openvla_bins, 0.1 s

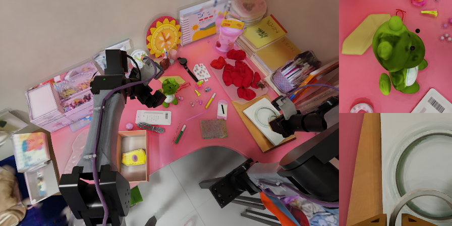R 398 39 664, -27 5 96, 85 -45 27, 6. L -58 -96 636, 53 -13 84, 66 69 -31, 92. Camera 702, 0 -40 -92

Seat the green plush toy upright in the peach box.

128 128 128 128 128 128 0 128 128 128 128 128 128 255
